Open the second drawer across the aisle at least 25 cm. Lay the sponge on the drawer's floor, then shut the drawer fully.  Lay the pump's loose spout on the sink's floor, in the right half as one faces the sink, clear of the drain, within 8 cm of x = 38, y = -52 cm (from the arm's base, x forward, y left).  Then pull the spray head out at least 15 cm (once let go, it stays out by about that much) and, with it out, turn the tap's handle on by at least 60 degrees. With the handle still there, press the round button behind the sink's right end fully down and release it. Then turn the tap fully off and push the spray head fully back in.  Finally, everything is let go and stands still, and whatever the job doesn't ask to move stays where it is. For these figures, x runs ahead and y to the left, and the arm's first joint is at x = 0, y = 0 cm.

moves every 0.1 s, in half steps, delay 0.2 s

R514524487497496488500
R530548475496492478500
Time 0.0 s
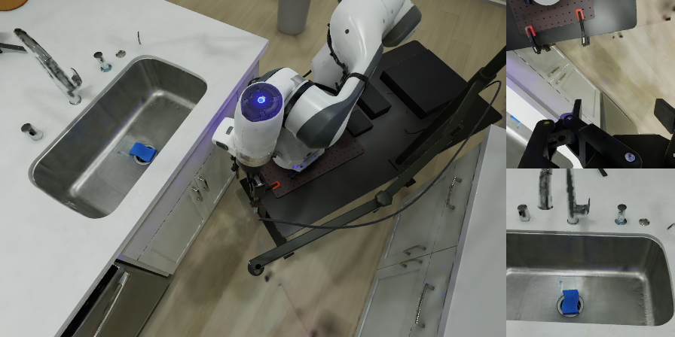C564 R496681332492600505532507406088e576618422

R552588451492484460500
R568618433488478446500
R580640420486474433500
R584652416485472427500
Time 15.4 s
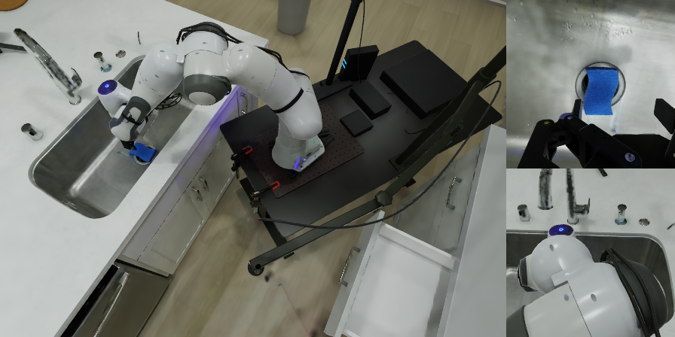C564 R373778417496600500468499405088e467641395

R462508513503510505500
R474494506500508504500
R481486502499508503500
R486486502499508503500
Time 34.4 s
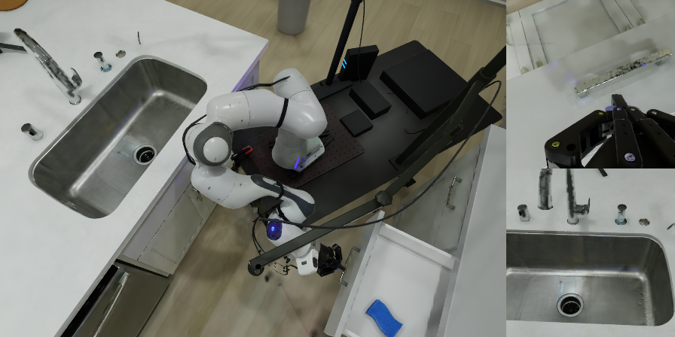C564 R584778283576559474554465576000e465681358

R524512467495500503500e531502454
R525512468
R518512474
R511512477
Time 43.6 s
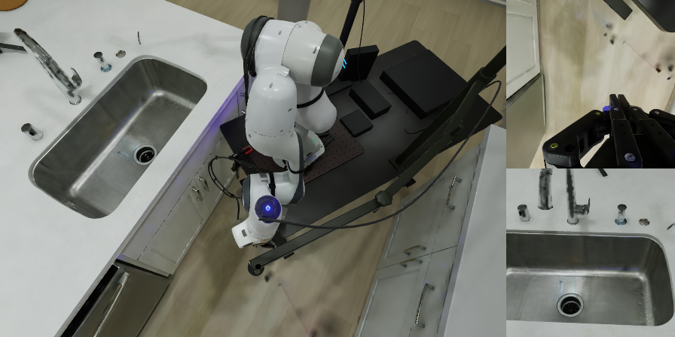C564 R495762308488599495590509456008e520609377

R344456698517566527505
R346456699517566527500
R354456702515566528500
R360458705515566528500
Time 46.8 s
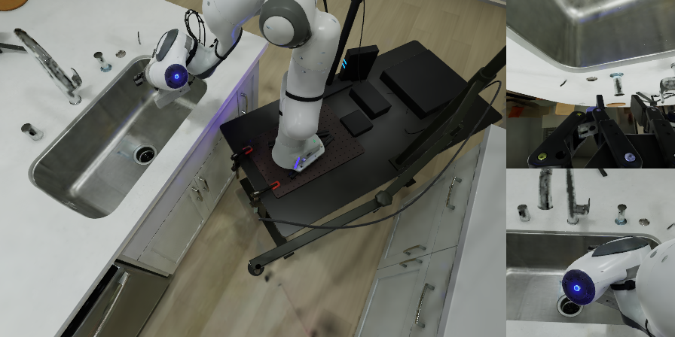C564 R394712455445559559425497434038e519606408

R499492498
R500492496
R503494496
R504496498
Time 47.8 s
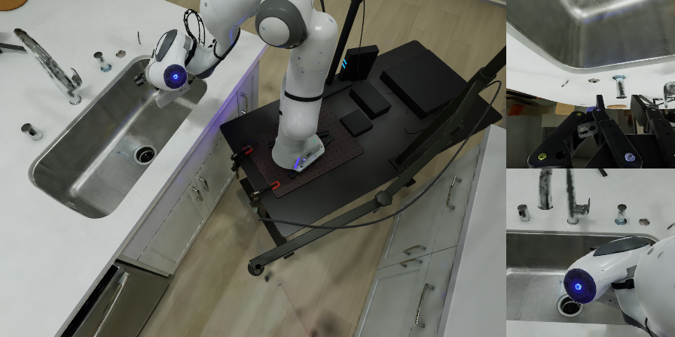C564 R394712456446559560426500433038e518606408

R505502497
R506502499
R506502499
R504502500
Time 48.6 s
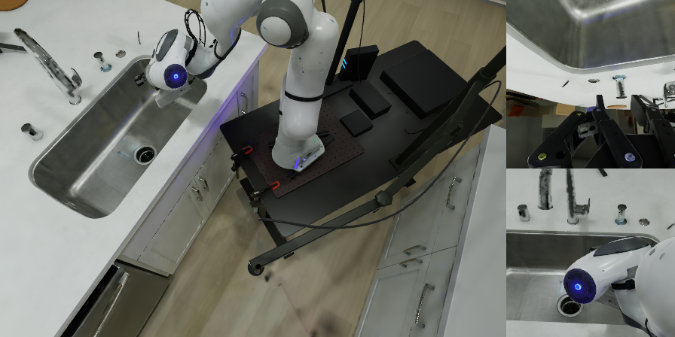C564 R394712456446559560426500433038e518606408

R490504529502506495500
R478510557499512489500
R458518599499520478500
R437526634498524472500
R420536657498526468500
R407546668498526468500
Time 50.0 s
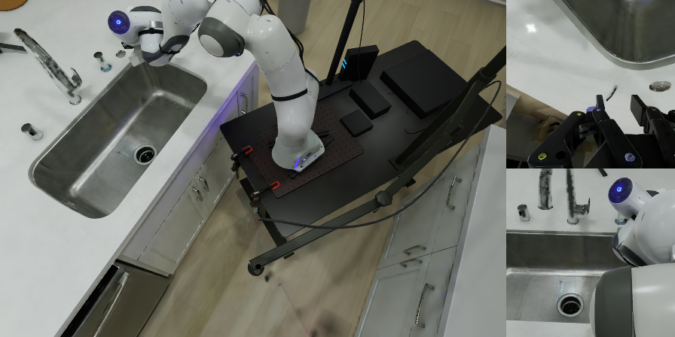C564 R378723512486578561410516459038e483627423

R405562660488506517500
R406564657488506517500
R416574631490506516500
R425582604493504512500
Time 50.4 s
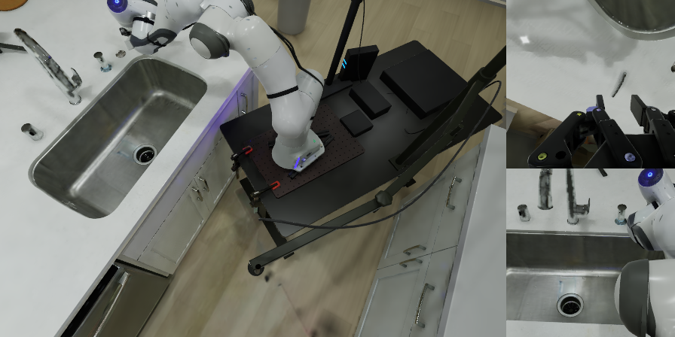C564 R370729535484582554408507462038e475644436

R438584565498502510500
R448580536501500506500
R459556517
R467532509
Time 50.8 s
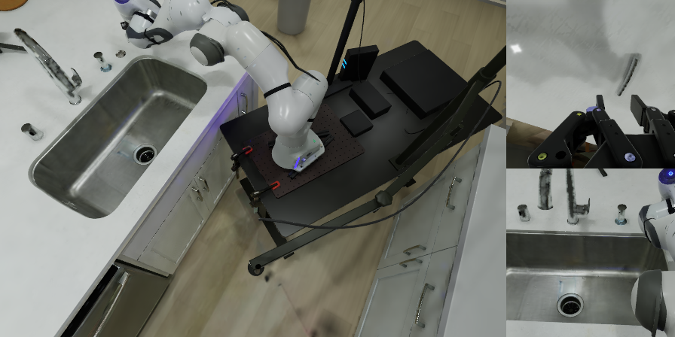C564 R365740547481584551407501464038e472661446

R474512506
R480506505
R484506503
R486510502
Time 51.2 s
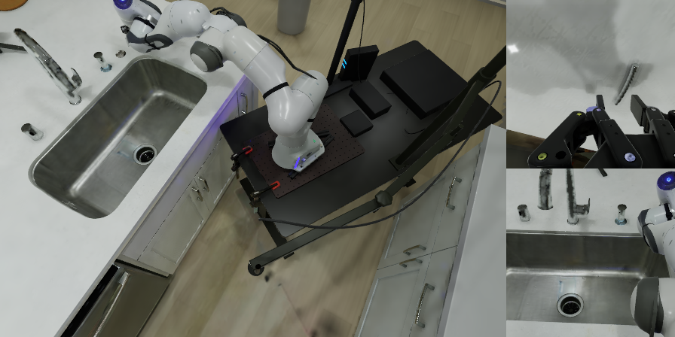C564 R362742547480584551407500464038e471668447

R486510502
R486504504
R488496503
R493492503
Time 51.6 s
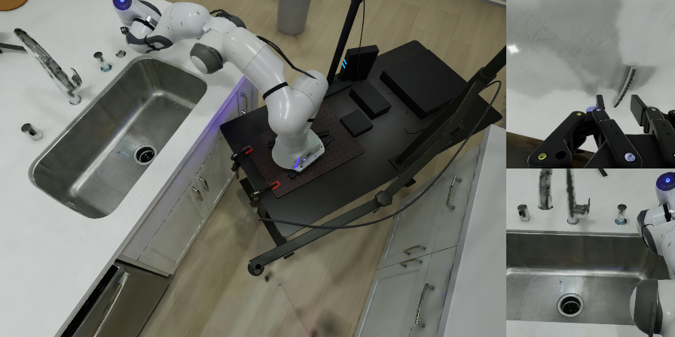C564 R362744547481584551407500464038e470670447

R498490501
R500494500
R504498498
R504500498
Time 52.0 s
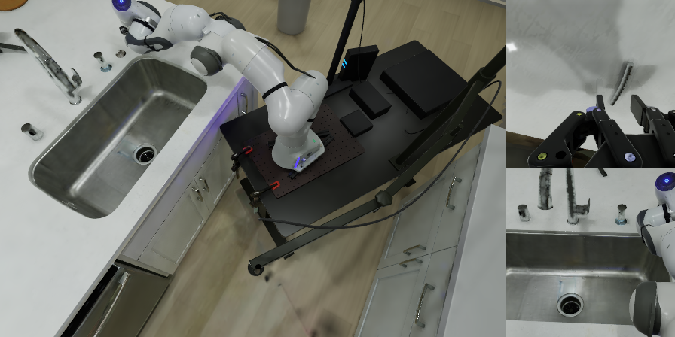C564 R360744548480583552407500464038e470672447

R503500496
R503500496
R503500496
R503500496
R503500496
R503500496
R504500498
R504500498
R504498498
R504498498
R502496499
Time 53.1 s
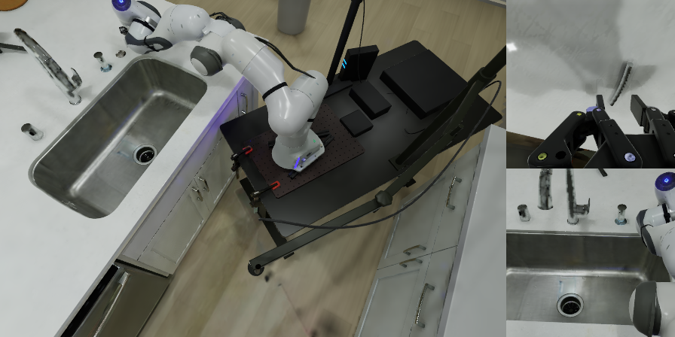C564 R360744548480583552407500464038e470672447

R503496501
R501496502
hold
hold
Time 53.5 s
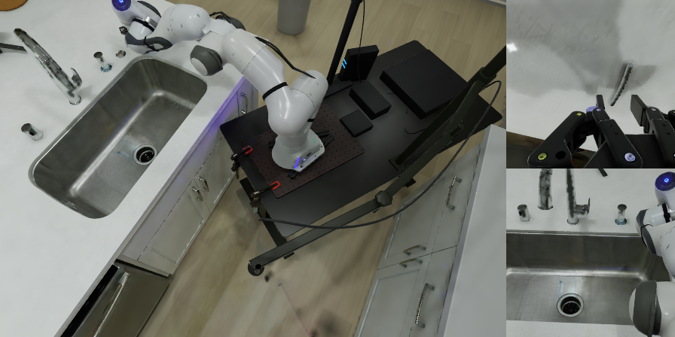C564 R360744548480583552407500464038e470672447

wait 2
R498506501
R496512500
R494516501
R491520500
R489524501
R489524501
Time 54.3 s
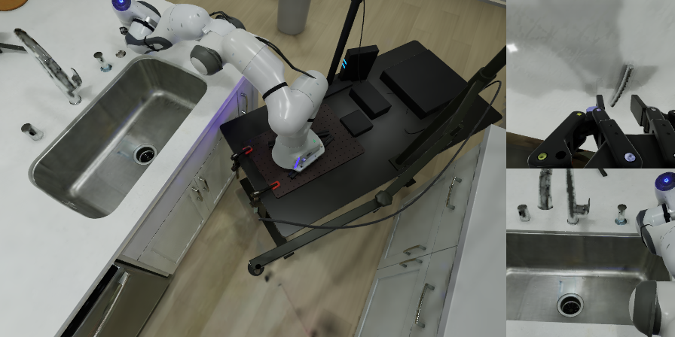C564 R361745547480583551407500464038e470672447

R488520503
R489512505
R488508508504502503461
R489506510504502503461
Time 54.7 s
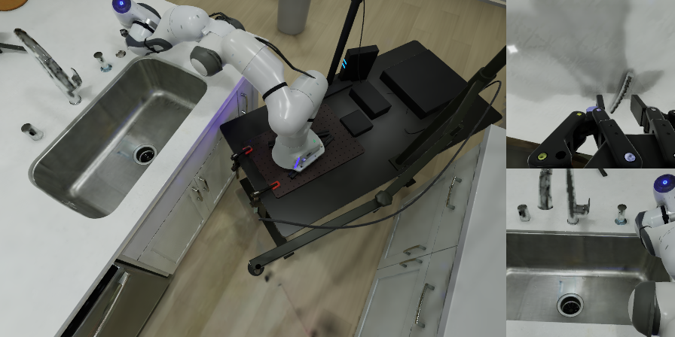C564 R361747546481584551407501463038e469673447

R489506510504502503465
R488504508504502503475
R488500508502502504486
R492500506502504504492
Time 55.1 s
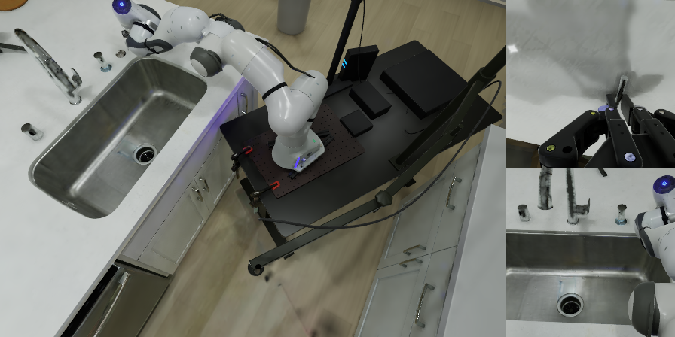C564 R360748546481584551407501463011e469674447

R495500504501504502492
R496500502501502502492
R500500500
hold
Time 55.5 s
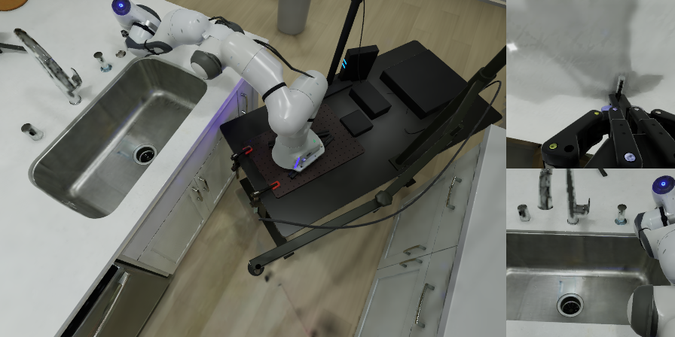C564 R359748547480583553407501464008e469676447

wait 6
R501468493
R503438488
R514406456499506498492
R527382425499512498492
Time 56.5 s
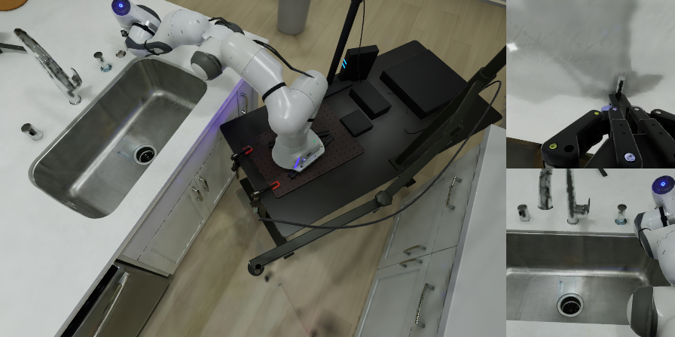C564 R359747547480583553407500464008e469675447

R549400379498522496492
R571428342497530495492
R593460319495534494492
R608484307494536492492
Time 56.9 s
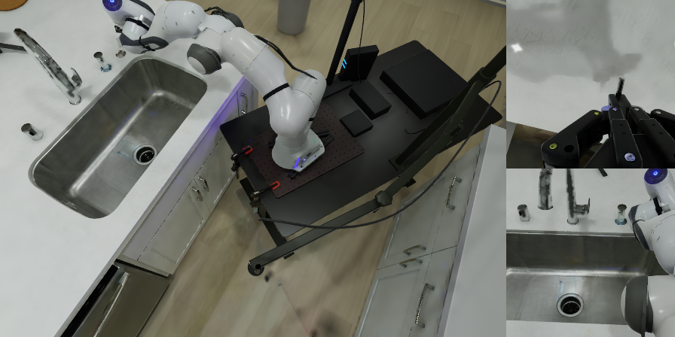C564 R359734537484582556404500473008e469660439

R615496308494538492492
R617496312494538492492
R611510319495540494492
R603524325496542495492
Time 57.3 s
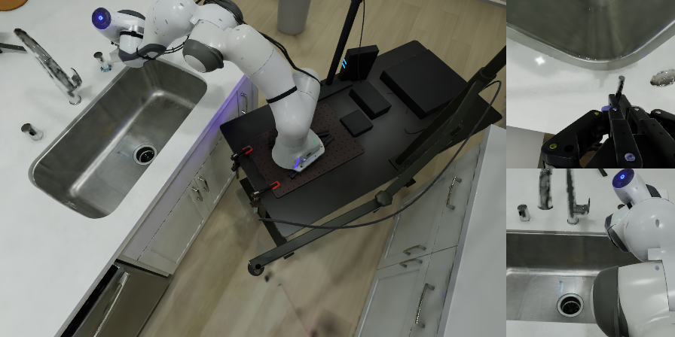C564 R368734514495583556401502489008e470643425

R590558345498542496492
R579586363499542498492
R561616396502540499492
R546638423503538501492
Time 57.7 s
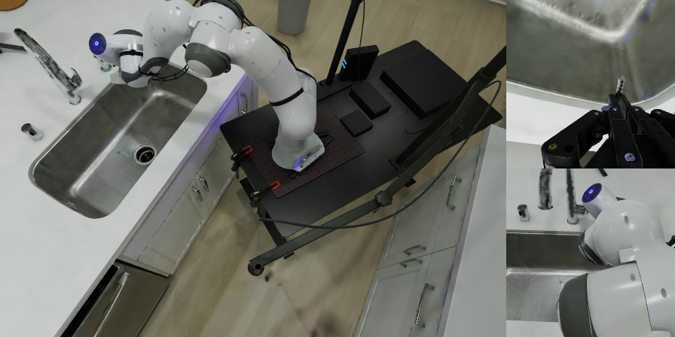C564 R380742488509584554401504511008e473634413

R528654447503536501492
R515666457503536501492
R502670462502534504492
R489672463503532505492
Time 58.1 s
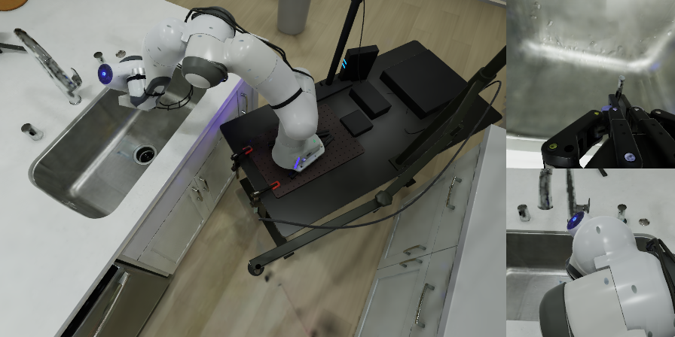C564 R390762476520583552405504531008e468640408

R479652470501524506492
R473634475501518506492
R469612481498512505492
R466596485498508505492
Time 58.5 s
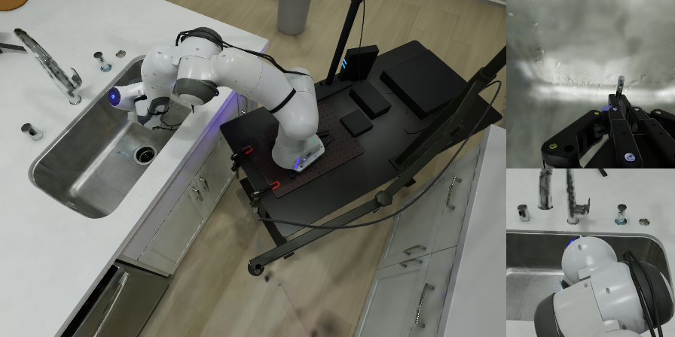C564 R394787471529582550411503546008e460654406

R465582488496504506492
R466572489496502506492
R469550490494500505492
R470530492494500505492
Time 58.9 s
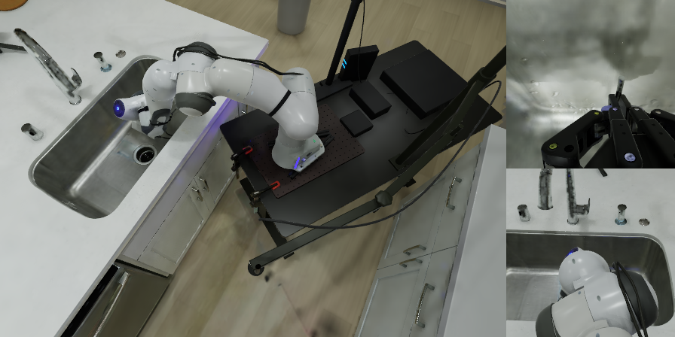C564 R394802470530581550413502550008e456667405

R472514491494500505492
R473506490494500505492
R475504490494500505492
R478506491493500503492
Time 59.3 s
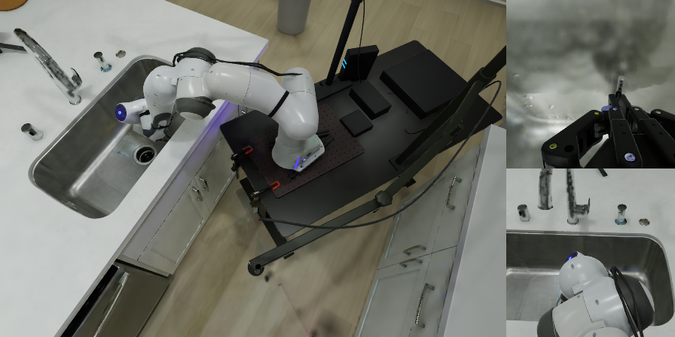C564 R393805470530581551413502549008e455671406

R482506491493500503522
R488508494494500501522
R494506496496498500521
R499504498497498499511
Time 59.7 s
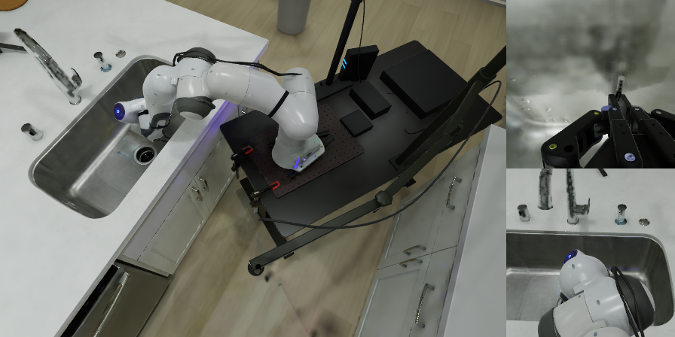C564 R391805469529582549414500551018e455671406

hold
hold
hold
hold
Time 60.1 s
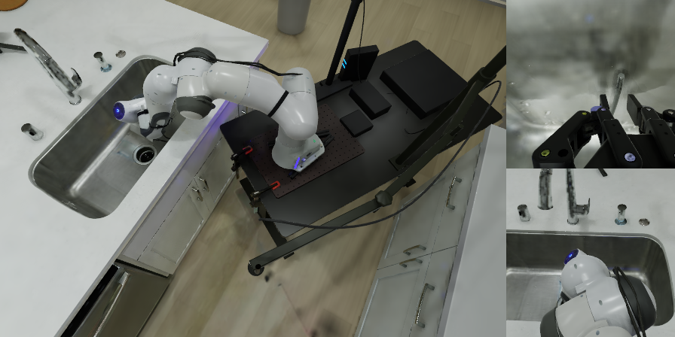C564 R390806469529583548413501550029e455672407

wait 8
R500468500
R499438498
R496388486502492499500
R499346474504486498500
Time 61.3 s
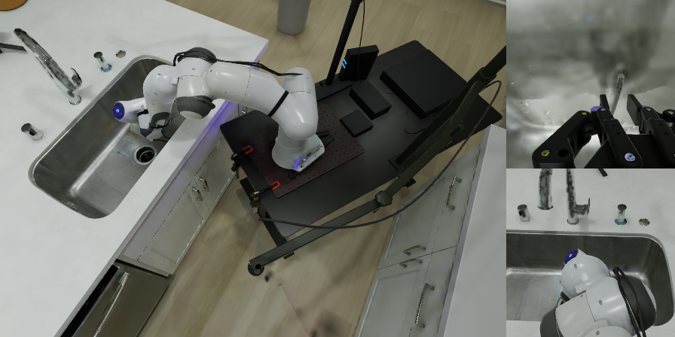C564 R389805469528583548413501550029e455669406

R497318446506474499507
R498306421511464499507
R499310401512454501510
R500318392512448503505
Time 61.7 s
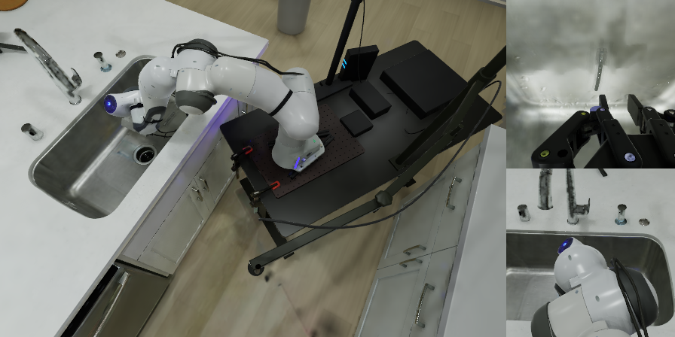C564 R384787466522583551409498542034e458659403

R500328392512444503510
R500332396512444503506
R497334400513442505509
R493334401513442505505
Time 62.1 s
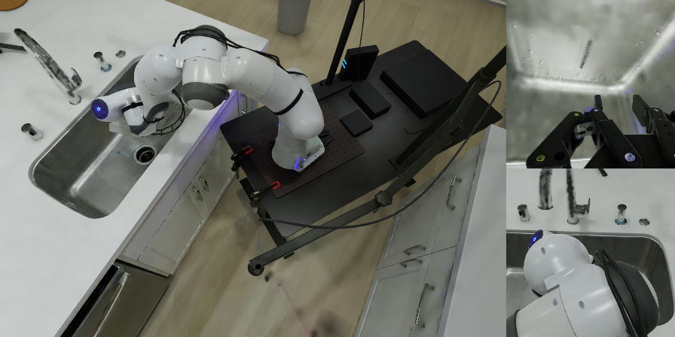C564 R377758447503579561401493514048e470637392

R490332405514442507509
R489330408517442508505
R487328416519440508510
R486326423523440511507
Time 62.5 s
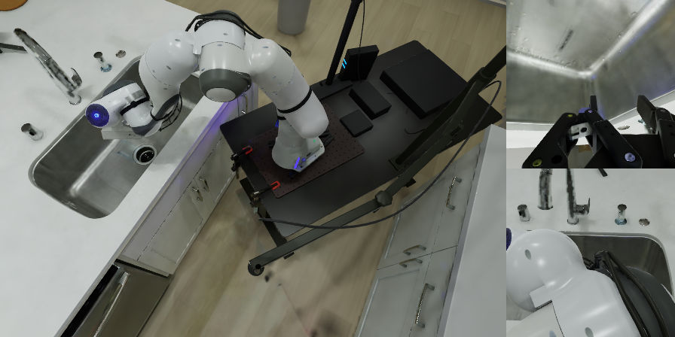C564 R372737434484575565401490488056e482625388

R485326430527440514513
R485326436529438515508
R483324441535438517513
R483324446535438519508
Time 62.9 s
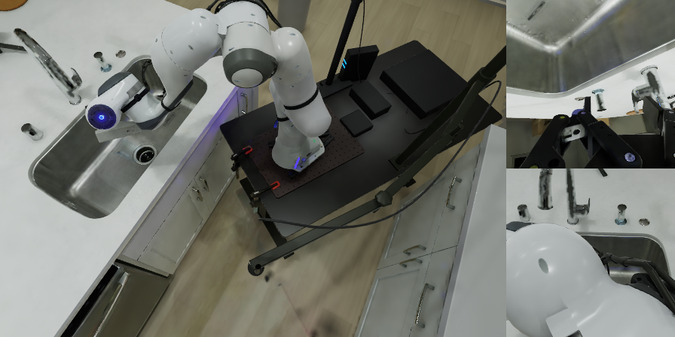C564 R365708420457563565412487454072e497614390

R475334457535442519514
R466346465535444519508
R449396495527456514506
R432442519520468510500
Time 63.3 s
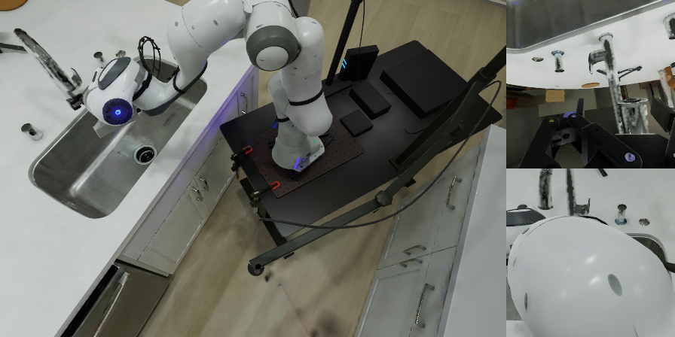C564 R359682412433546558431489429088e507609395

R418488541513482505500
R403514552511490504500
R407526546510494502500
R411526536510494502500
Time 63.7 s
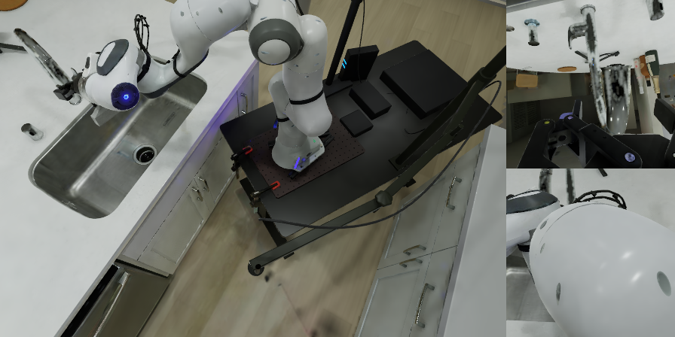C564 R352675416425540552440490421088e507609397

R433518518508496503500
R452506507506496504500
R470498501
R480494500
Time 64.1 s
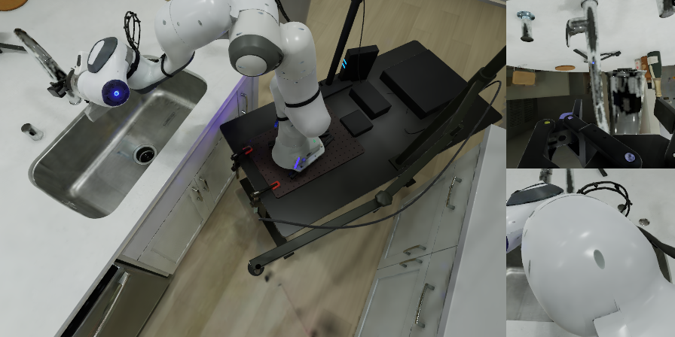C564 R343679421424539552441494420088e499613394

R486494502
R487496502
R488498503
R492500502
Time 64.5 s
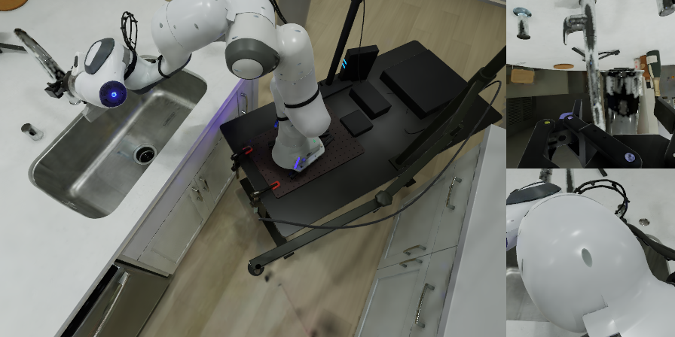C564 R342679420424538552442494419088e497614393

R494502501
hold
hold
hold
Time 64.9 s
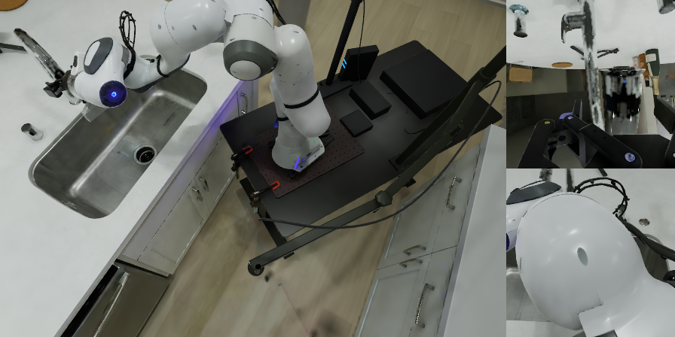C564 R341679421423537552442494419088e496614393

hold
hold
R503498501498500501460
R503500501498500501460
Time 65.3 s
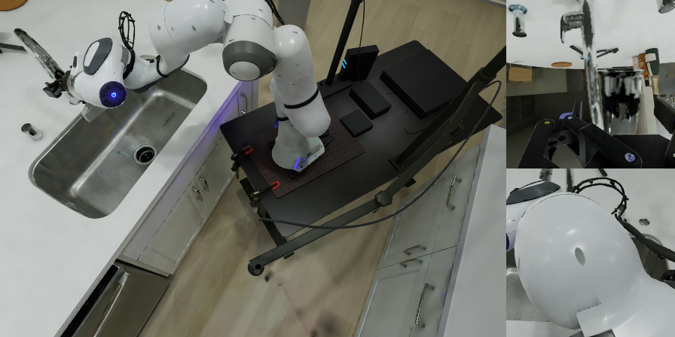C564 R341679421423537552442493419088e496614393

R503500501500500500460
R503500501499500498460
R502500499499500498460
R502500499499500498460
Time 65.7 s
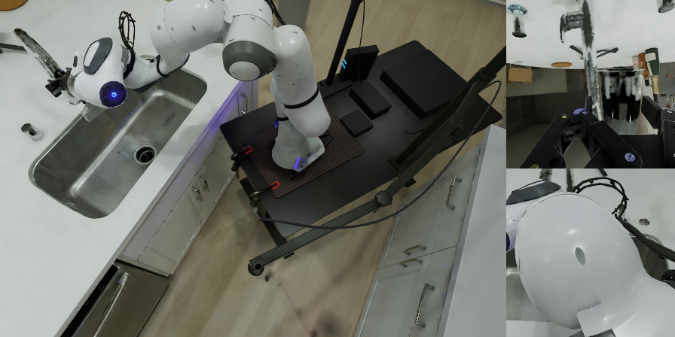C564 R341679421423537552442493419053e496614393

R502498499499500498460
R502498499500500500460
R502498499500500500460
R502498499500500500460
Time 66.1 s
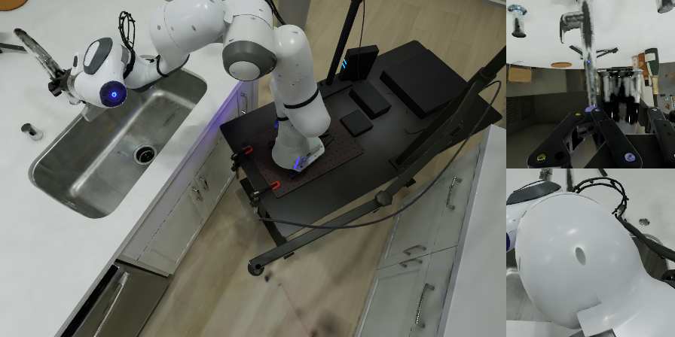C564 R341679421423537551442493419041e496614393

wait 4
R510526493
R516552486
R522584481504500503490
R526614475
R526630475505502506490
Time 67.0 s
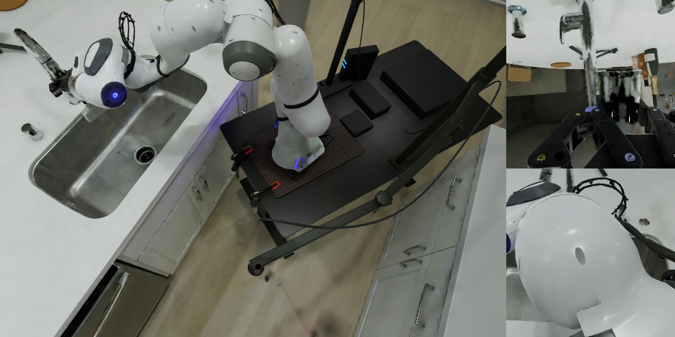C564 R341680420422537551443493418041e495614393

R522636476508504507490
R519640480509504509490
R516642482509504509490
R514644482510502511490
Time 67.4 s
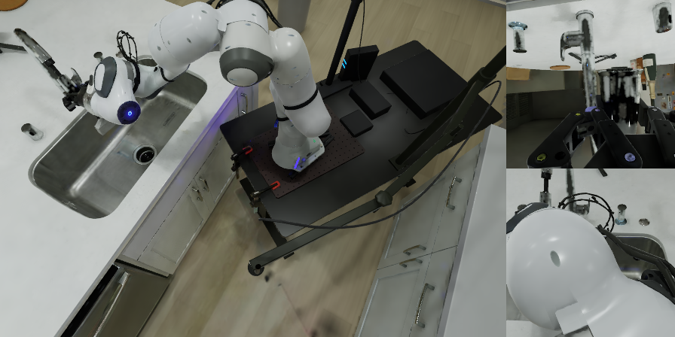C564 R344694417421534552443494418041e493617390

R512644483508502512490
R512630483507500510490
R513614485505500506490e454544478
R511584486e468530489
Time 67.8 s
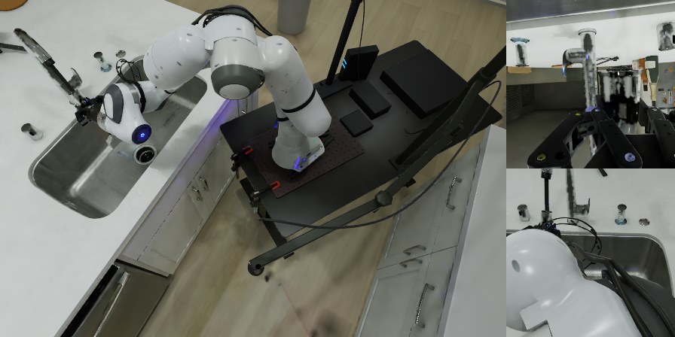C564 R345710416420527554442495418041e487621385

R510560489
R510544489
R509538491
R510538489497496499540
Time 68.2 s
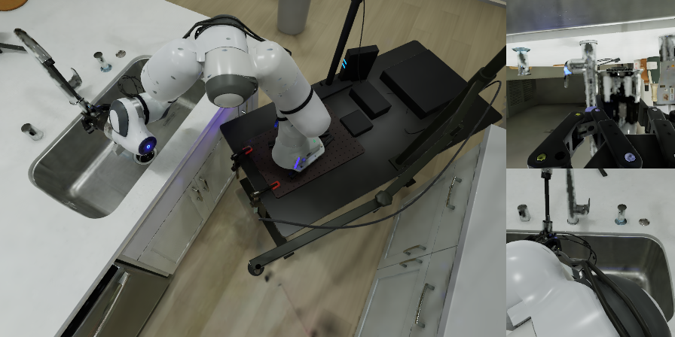C564 R345718416420523556442495419041e483625383

R509536491499498498540
R508528494500498500540
R501512497501500502539
R493490503502500504530
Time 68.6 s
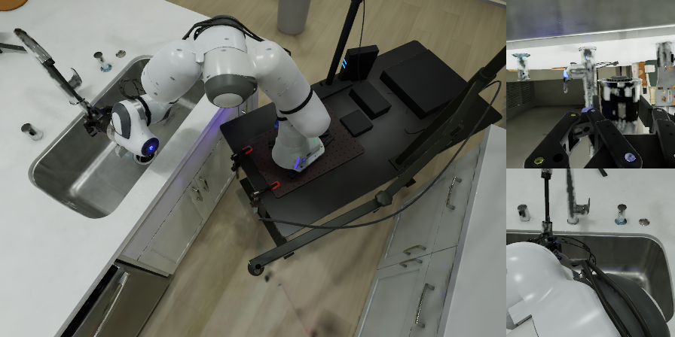C564 R347724414420526554443495418058e482626383

R492476506503500505520
R491474504502500504510
R494478505
R497484504
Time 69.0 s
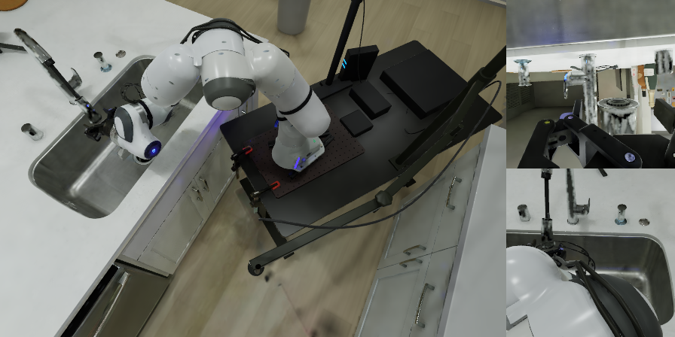C564 R347724414420524554443495418088e481627382

R502490504
R504496503
hold
R504504500
